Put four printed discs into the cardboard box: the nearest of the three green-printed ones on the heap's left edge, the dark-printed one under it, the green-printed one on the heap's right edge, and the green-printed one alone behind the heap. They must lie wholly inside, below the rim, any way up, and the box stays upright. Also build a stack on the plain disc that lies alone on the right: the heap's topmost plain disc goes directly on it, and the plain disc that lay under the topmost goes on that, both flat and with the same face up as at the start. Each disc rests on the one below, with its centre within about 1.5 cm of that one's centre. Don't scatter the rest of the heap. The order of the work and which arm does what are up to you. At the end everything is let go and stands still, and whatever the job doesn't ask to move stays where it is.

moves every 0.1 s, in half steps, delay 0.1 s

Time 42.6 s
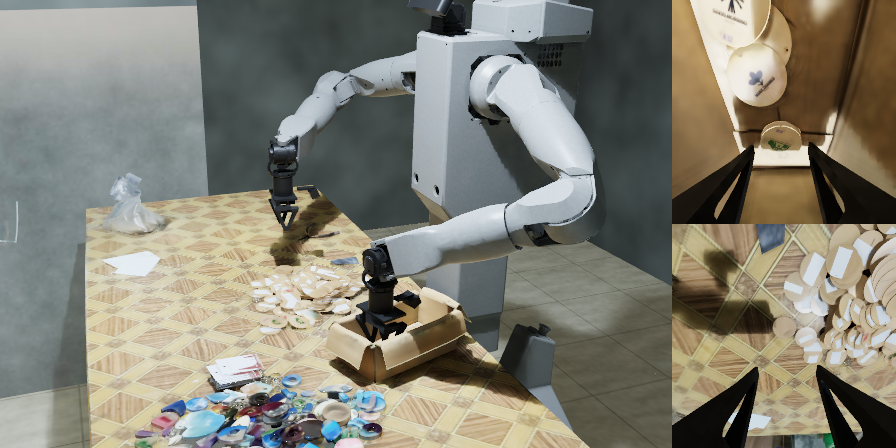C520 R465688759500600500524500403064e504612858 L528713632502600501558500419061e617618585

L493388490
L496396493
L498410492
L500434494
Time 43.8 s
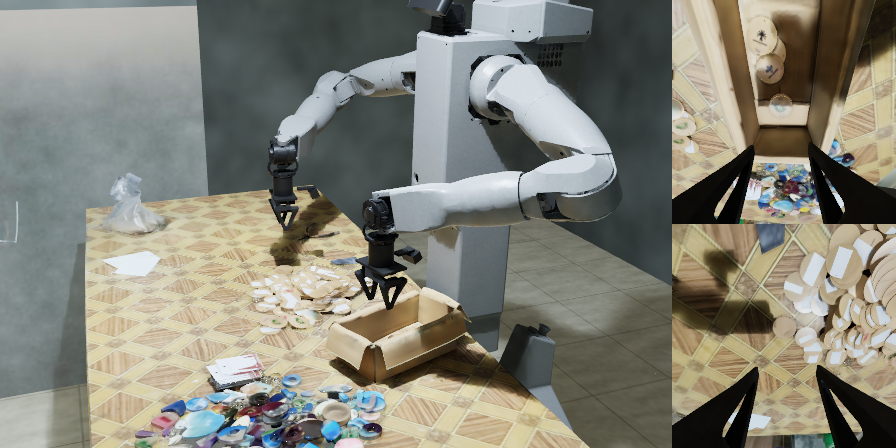C520 R465688759500600500524500403064e504612858 L527688631500600501558500419061e620608582

hold
hold
hold
hold
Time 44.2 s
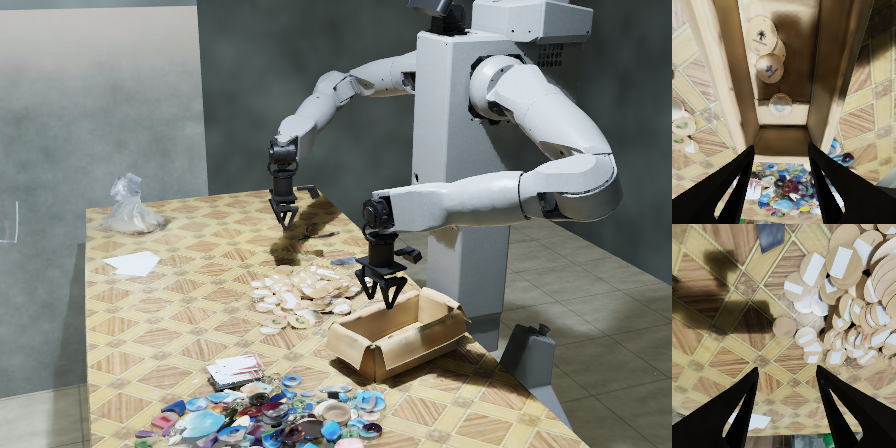C520 R465688759500600500524500403064e504612858 L527688631500600501558500419061e620608582

hold
hold
hold
hold
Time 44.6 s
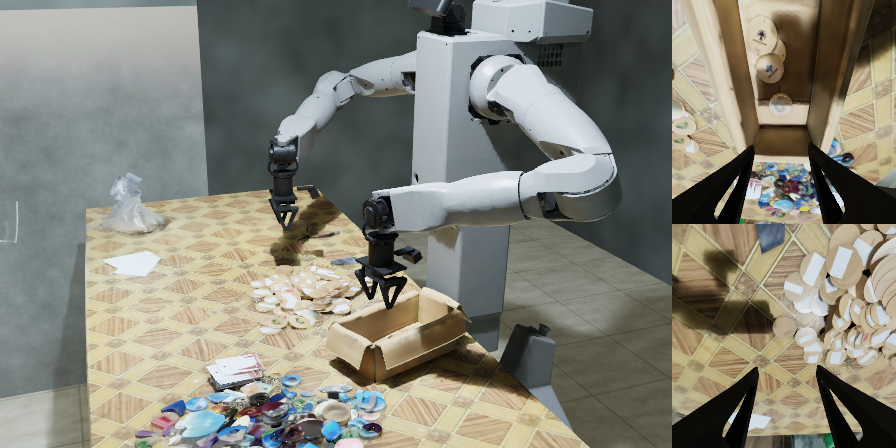C520 R465688759500600500524500403064e504612858 L527687631500600501558500419061e620608582

hold
hold
hold
hold
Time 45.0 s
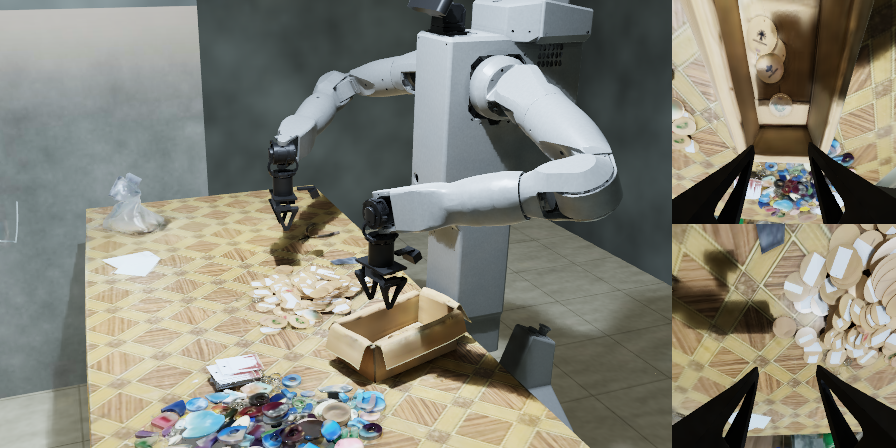C520 R465688759500600500524500403064e504612858 L527687631500600501558500419061e620608582

done
